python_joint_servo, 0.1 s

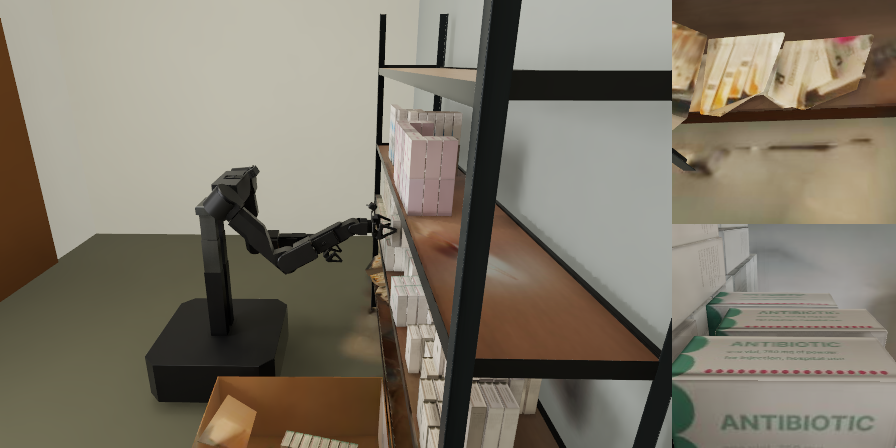R joints -47 2 11 -70 -6 -9 26, 829 -170 201, 100 1 0, 1 -100 0, 97. L joints 5 -8 1 86 0 1 -35, 599 277 -138, 83 11 -55, 4 -99 -13, 99. Torso joints 180. Base. Camera 622 -1937 854, -2 94 -34, 100 2 0
right.servo_j([-0.822, 0.038, 0.185, -1.222, -0.103, -0.153, 0.457])
right.gripper.move(0.097)
left.servo_j([0.082, -0.138, 0.018, 1.506, 0.000, 0.011, -0.609])
left.gripper.move(0.099)
torso.move(0.180)
base.move(0.000, 0.000, 0.000)

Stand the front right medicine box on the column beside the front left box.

right.servo_j([-0.799, 0.038, 0.185, -1.274, -0.103, -0.157, 0.500])
right.gripper.move(0.098)
